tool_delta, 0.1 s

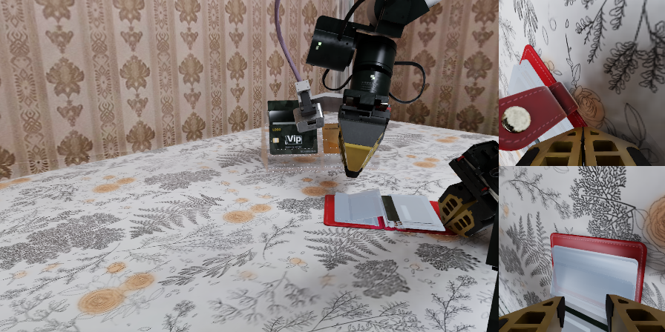R 145 170 550, -25 83 -50, 17 55 82, 30. L 250 215 462, -32 78 53, 41 62 -67, 0. Camera 228, 0 30 95, 100 0 0

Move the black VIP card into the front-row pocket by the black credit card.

R483488491469492500523 L494507505498498502500
